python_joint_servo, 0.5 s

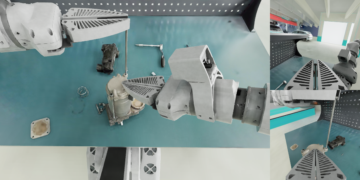R joints -98 -52 14 -138 53 -55 33, 427 -62 229, 39 78 -49, 84 -52 -16, 0. L joints -27 64 140 -117 -87 -23 -26, 497 -58 367, 25 -96 -12, -96 -26 12, 10. Camera 255 -89 546, 44 1 -90, 2 -100 0
right.servo_j([-1.715, -0.906, 0.244, -2.415, 0.923, -0.958, 0.581])
right.gripper.move(0.000)
left.servo_j([-0.463, 1.112, 2.450, -2.041, -1.524, -0.396, -0.454])
left.gripper.move(0.010)

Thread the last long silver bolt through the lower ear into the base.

left.servo_j([-0.440, 1.106, 2.452, -2.030, -1.511, -0.417, -0.451])
left.gripper.move(0.000)
